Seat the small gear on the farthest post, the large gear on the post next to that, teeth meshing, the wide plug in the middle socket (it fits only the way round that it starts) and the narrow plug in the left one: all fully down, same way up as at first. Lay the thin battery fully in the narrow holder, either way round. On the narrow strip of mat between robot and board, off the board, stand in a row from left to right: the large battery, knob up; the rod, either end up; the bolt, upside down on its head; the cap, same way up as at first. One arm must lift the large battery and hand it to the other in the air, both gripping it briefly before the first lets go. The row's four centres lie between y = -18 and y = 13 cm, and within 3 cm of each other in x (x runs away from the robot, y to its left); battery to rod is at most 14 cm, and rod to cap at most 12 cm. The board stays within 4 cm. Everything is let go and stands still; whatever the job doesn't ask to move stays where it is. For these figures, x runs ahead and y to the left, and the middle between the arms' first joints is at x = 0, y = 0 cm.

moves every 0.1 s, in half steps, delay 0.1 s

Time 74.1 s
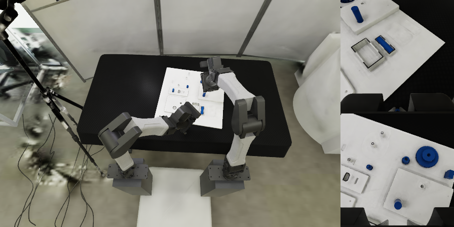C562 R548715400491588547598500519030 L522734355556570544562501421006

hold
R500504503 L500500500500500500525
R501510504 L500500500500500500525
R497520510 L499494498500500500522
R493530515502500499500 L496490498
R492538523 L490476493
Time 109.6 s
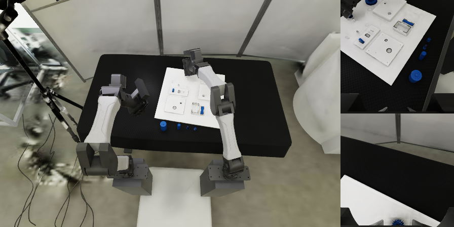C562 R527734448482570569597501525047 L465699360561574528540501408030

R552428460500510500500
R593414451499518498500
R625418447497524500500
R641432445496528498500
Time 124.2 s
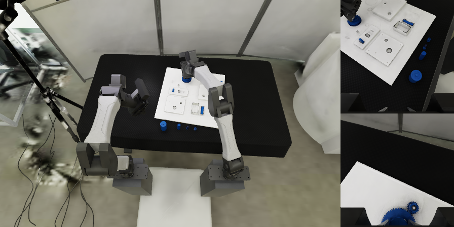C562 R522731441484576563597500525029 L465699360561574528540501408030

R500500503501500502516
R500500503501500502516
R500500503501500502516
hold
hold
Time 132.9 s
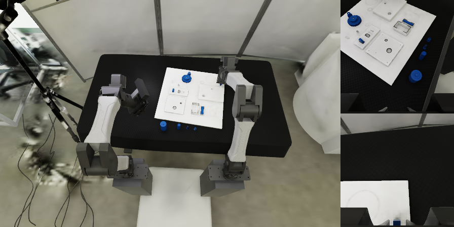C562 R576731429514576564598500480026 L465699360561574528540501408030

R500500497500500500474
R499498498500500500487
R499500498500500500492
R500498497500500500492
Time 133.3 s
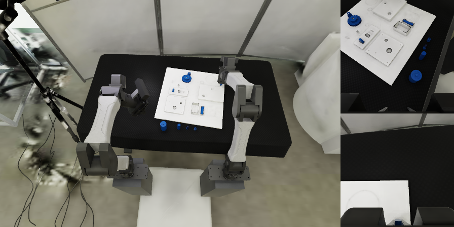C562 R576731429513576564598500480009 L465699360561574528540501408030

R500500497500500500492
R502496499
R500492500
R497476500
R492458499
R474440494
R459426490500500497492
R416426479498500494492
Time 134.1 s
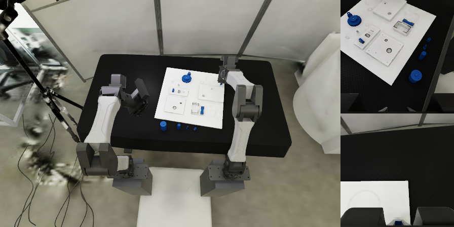C562 R575729429513577562598499480009 L465699360561574528540501408030

R386426471499500491492
R358438464497502490492
R349452458496506488492
R353464453493510487492
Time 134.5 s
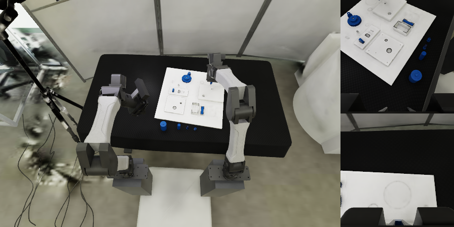C562 R552723425513578561599494486009 L465699360561574528540501408030

R360472453492512486492
R373490454491514484492
R380516451486516483492
R405538447484516484492
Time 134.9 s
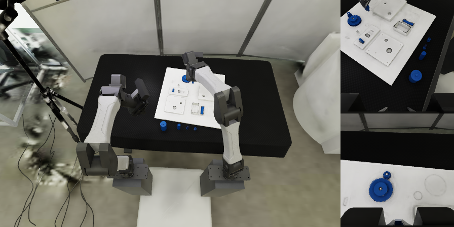C562 R524717421516577561599490488009 L465699360561574528540501408030

R422542450485514486492
R456540460489514488492
R474532474495512489492
R495526486497512492492
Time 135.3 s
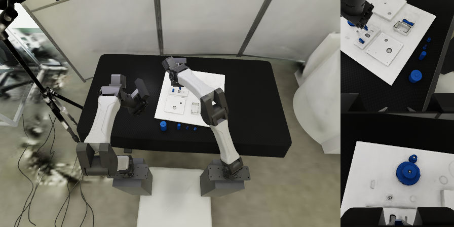C562 R510723414520580556598485487009 L465699360561574528540501408030

R503522493501510494492
R506520498502508496492
R504520499502506496492
R503526498500506497492
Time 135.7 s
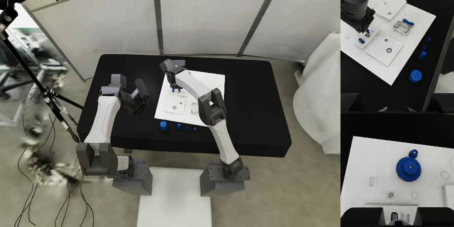C562 R511725414523580555597483485009 L465699360561574528540501408030

R502528499500506497492
R502530499
R502532499
R502528499
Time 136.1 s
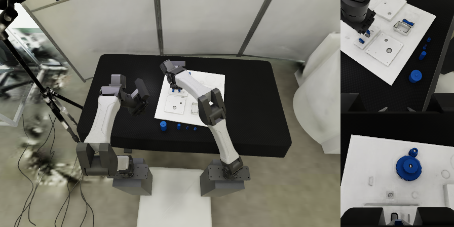C562 R511727414523581554597483484009 L465699360561574528540501408030

R500524500
R500520500
R500518500
R502516499
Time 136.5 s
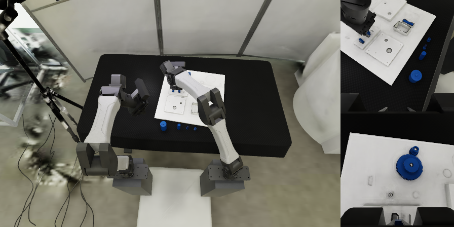C562 R511728414523581554597483484009 L465699360561574528540501408030

R502516499
R502516499
R502516499
R502516499
R500510497
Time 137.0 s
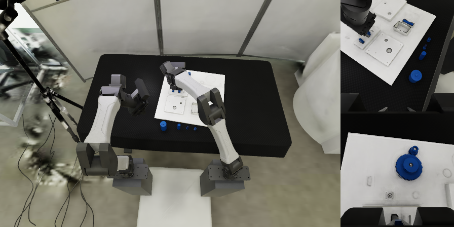C562 R511730414525580554597482482009 L465699360561574528540501408030

R499504498
hold
hold
hold
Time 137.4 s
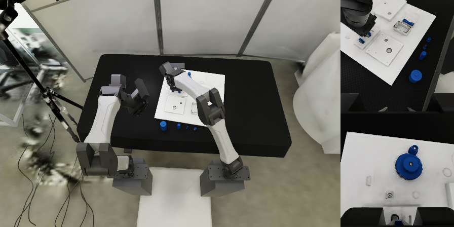C562 R511730414525580555597482482009 L465699360561574528540501408030

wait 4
R498500501
R497500502500500500492
R494500502
R491500504
R488502504
R488502504
R488502501
R486502501
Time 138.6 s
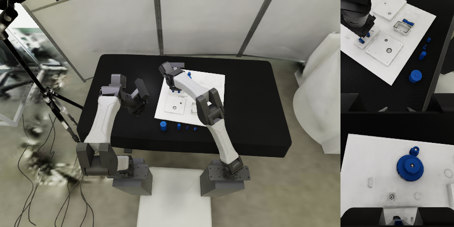C562 R510730415525579556597482481009 L465699360561574528540501408030

R490502503
R494504505
R496504505
R496502508
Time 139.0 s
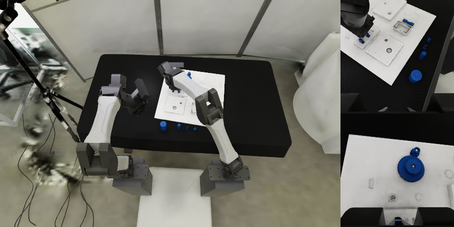C562 R509730415526579555596482481009 L465699360561574528540501408030

R495504511
R497504512
R497504512
R494496512
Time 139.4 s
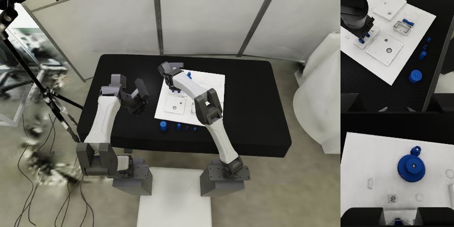C562 R510731415527579554596480481009 L465699360561574528540501408030

R493494510
R493494510
R493494510
R493494510
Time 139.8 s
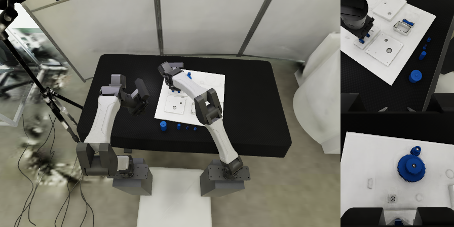C562 R510731415527579554596480481009 L465699360561574528540501408030

R491494509501496504492
R491494509501496504492
R491494509502498506492
R491494509
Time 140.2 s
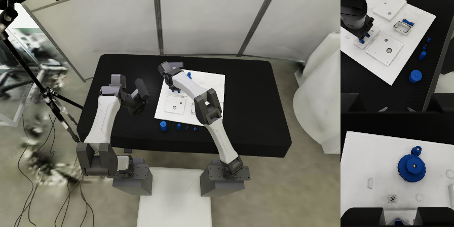C562 R510731416527580554596480482009 L465699360561574528540501408030

R491494509
R493494507
R493494507
R494494509
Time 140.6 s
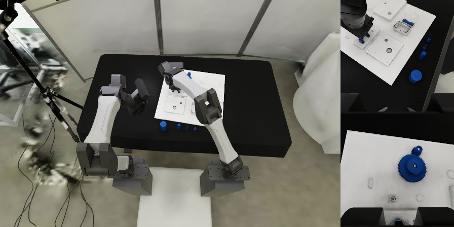C562 R510731416526580553596480483009 L465699360561574528540501408030

R494494509
R493494507
R498498504505500504492
R502502499505500506492
R503500498511500515492
R503500498515500521492
R503500498518500524492
R503498498518500524492
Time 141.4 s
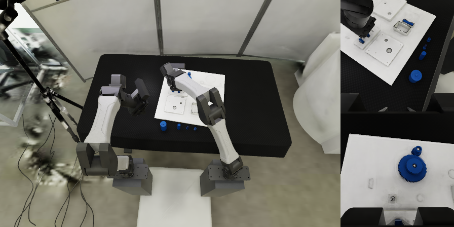C562 R510732415520578559598489482009 L465699360561574528540501408030

R503498498514500519492
R503498498511502515492
R503498498506502508492
R503498498505502506492
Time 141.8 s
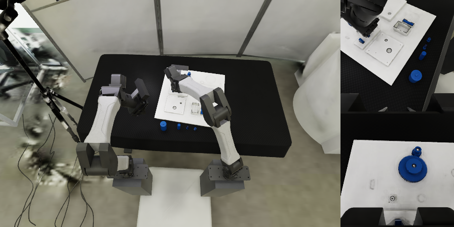C562 R510732415514576563598496482009 L465699360561574528540501408030

R503498498502502506492
R503498498
R503498498
R503498498
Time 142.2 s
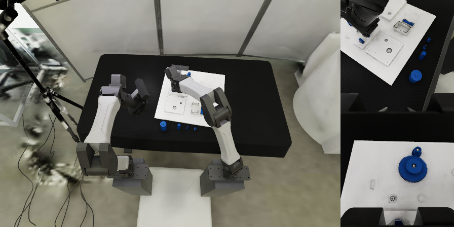C562 R510732415514576564598497482009 L465699360561574528540501408030

R503498498
R503498498
R503498498501502504522
R503498498501502504522
R503498498501502504520
R513502488
R519506482494504495500
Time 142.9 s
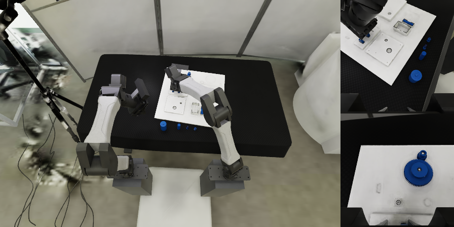C562 R508731417510575566598502483029 L465699360561574528540501408030

R514502482495504494500
R512496486496502495500
R512492489498502494500
R511490487497500492500
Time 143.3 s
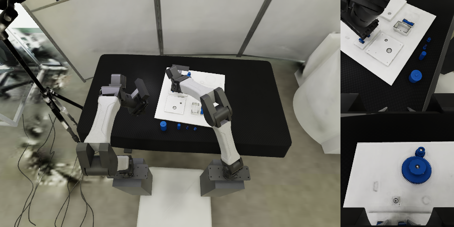C562 R509732416510576565598502482029 L465699360561574528540501408030

R504484485497498490500
R503470480499498491500
R501454477500498493500
R517434466502492496500
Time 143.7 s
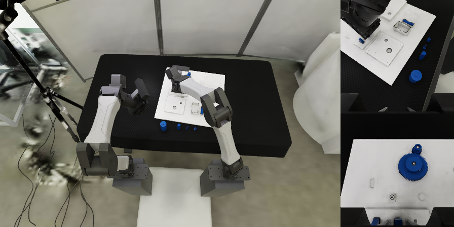C562 R510732413513577562598498482029 L465699360561574528540501408030

R534418458503488498500
R568410441503480498500
R588410434504472499500
R611414428503464500500
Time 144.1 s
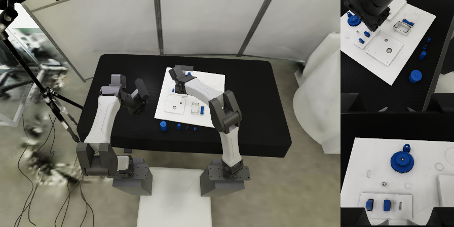C562 R520720402510578562599497487029 L465699360561574528540501408030

R616416431507460503500
R610416433508454504500
R603418431508450501500
R596424431506448501500
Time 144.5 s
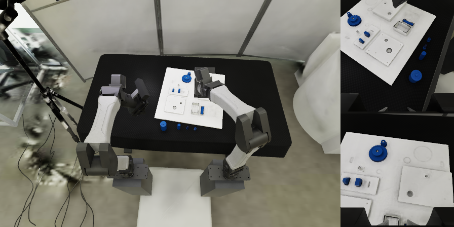C562 R542707389500576565600500500029 L465699360561574528540501408030

R593436423503448498500
R573456430498454497500
R555474436494460495500
R526492457492468496500
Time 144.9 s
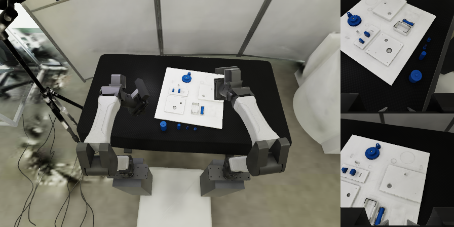C562 R560695379491573568599500513029 L465699360561574528540501408030

R507502468492474499500
R497504482494480499500
R494502492496486498500
R496500498499490498500
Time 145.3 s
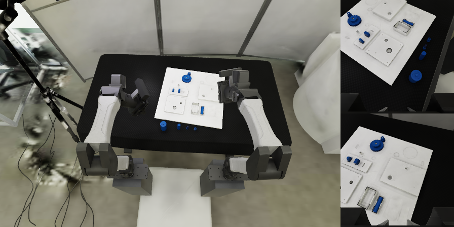C562 R561695375486576564598500522029 L465699360561574528540501408030

R497498500500492497500
R497498502502492499500
R497498502502492499500
R497498502
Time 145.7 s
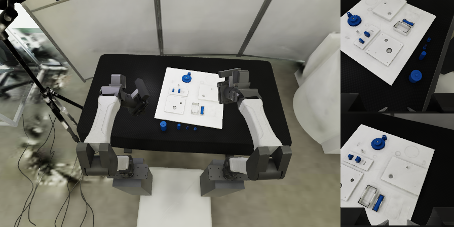C562 R560695375484576563597500524029 L465699360561574528540501408030

hold
hold
hold
hold
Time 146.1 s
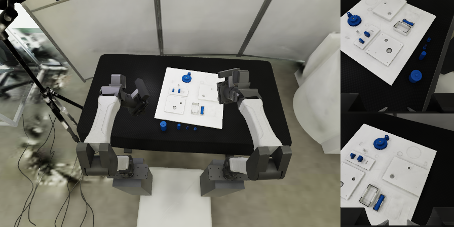C562 R560695375483576563597500526029 L465699360561574528540501408030

hold
hold
hold
hold
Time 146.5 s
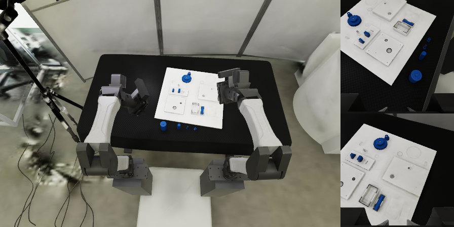C562 R560695375483576563597500526029 L465699360561574528540501408030

hold
hold
hold
hold
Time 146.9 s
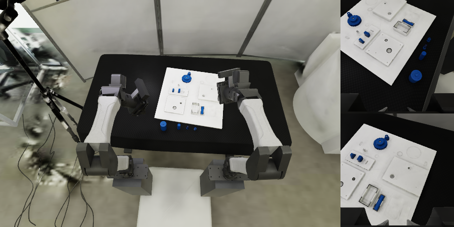C562 R560695375483576563597500526029 L465699360561574528540501408030

hold
hold
hold
hold
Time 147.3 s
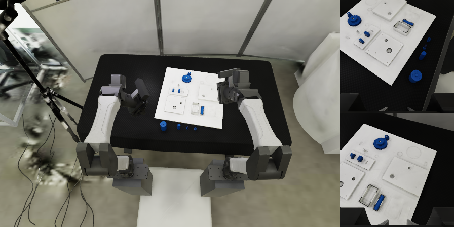C562 R560695375483576563597500526029 L465699360561574528540501408030

done
